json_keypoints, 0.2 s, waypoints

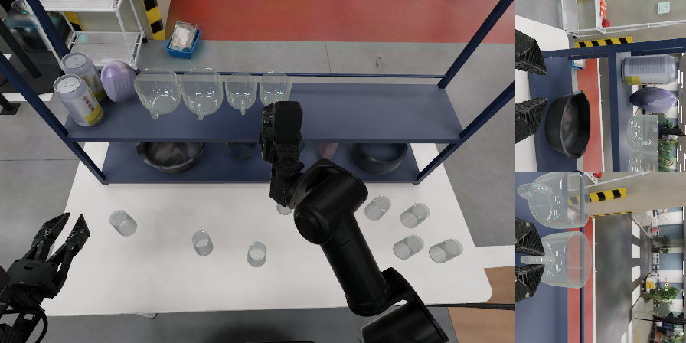R 645 -64 288, 96 -1 -28, -1 -100 0, 9. L 401 390 205, 96 -13 -26, -14 -99 0, 28. Camera 148 16 849, 49 -5 -87, -3 -100 3
{"right": {"points": [529.8, -63.1, 321.0, 645.2, -49.7, 287.6, 644.8, -78.9, 287.5]}, "left": {"points": [285.7, 406.0, 236.1, 397.4, 366.7, 205.3, 403.9, 414.3, 205.4]}}

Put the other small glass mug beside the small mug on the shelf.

{"right": {"points": [529.8, -63.3, 321.0, 645.3, -39.8, 287.7, 644.9, -89.0, 287.6]}, "left": {"points": [285.8, 405.9, 236.4, 397.4, 366.2, 205.5, 404.0, 414.7, 205.6]}}
